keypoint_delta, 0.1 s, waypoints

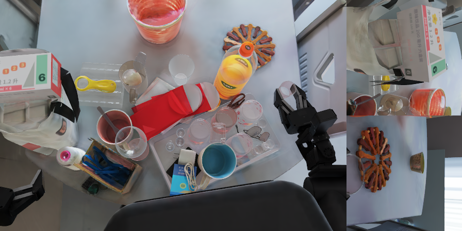R 330 842 273, -26 22 94, 96 0 27, 44. L -326 641 46, 9 60 80, 99 0 -11, 107. Camera 898, 0 97 23, 100 0 0

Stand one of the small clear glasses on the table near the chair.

R500506502511499502491499496
